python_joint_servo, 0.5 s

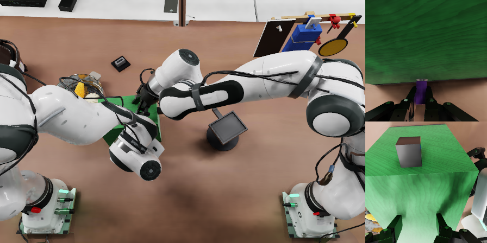R joints 36 30 31 -104 16 159 129, 308 182 215, -7 57 -82, -99 -12 1, 57. L joints -61 17 -12 -145 58 134 -127, 208 201 27, 48 31 -82, 11 -95 -30, 16. Camera -151 -7 1105, 42 0 -91, 2 -100 1
right.servo_j([0.622, 0.528, 0.534, -1.809, 0.287, 2.773, 2.245])
right.gripper.move(0.057)
left.servo_j([-1.059, 0.292, -0.218, -2.536, 1.020, 2.341, -2.209])
left.gripper.move(0.016)

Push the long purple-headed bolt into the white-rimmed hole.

right.servo_j([0.622, 0.565, 0.529, -1.813, 0.277, 2.767, 2.226])
right.gripper.move(0.056)
left.servo_j([-1.059, 0.300, -0.219, -2.514, 0.999, 2.304, -2.180])
left.gripper.move(0.000)
